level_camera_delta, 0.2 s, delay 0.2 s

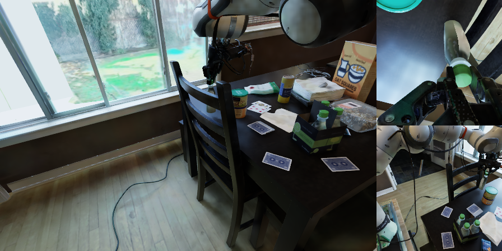R 84 297 837, -17 97 16, -68 0 -73, 25. Camera 485, -4 54 84, 100 7 0

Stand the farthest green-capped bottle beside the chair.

R509528510501502503476
